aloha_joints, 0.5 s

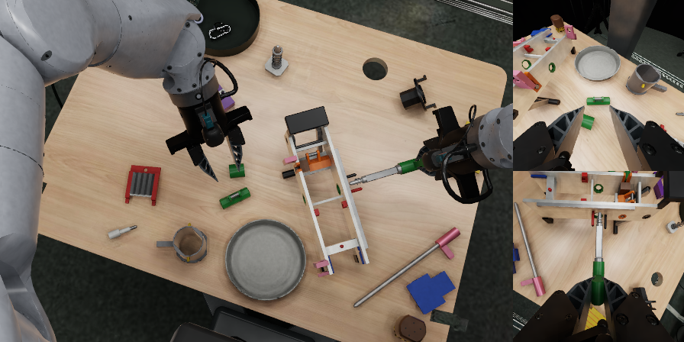R joints -6 -53 -40 -74 18 -13 35, 429 -147 109, 2 34 -94, 79 57 22, 10. L joints 10 -66 61 -58 -41 -48 -42, 322 159 74, -43 -45 -78, -70 71 -2, 38. Camera 93 23 937, 27 9 -96, 33 -95 0
[0.171, -1.148, 1.064, -1.011, -0.711, -0.830, -0.734, 0.49, -0.106, -0.924, -0.695, -1.297, 0.309, -0.224, 0.616, 0.13]

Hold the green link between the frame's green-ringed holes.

[0.228, -1.150, 1.007, -0.972, -0.707, -0.814, -0.774, 0.50, -0.106, -0.924, -0.694, -1.297, 0.309, -0.224, 0.616, 0.00]
